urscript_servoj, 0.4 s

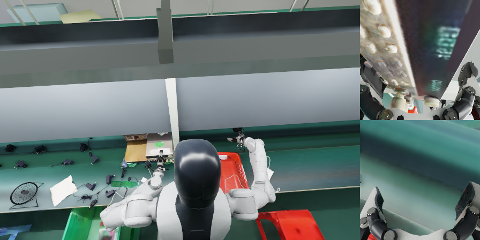R joints -65 -41 90 -77 -39 -31 47, 555 -443 158, 74 31 -60, 38 -93 -2, 120. L joints 83 -44 -40 -114 -33 -10 43, 430 188 145, 98 -12 -15, 14 -2 99, 118. Camera -90 42 1258, 62 -2 -79, -6 -100 -3
servoj([-1.1265, -0.7168, 1.5633, -1.3506, -0.6722, -0.5359, 0.8233]) # right
rq_move(0) # right
servoj([1.4546, -0.7597, -0.7041, -1.9836, -0.5796, -0.1716, 0.7556]) # left
rq_move(4) # left

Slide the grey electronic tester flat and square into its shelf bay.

servoj([1.4545, -0.7571, -0.7077, -1.9896, -0.5828, -0.1667, 0.7554]) # left
rq_move(12) # left
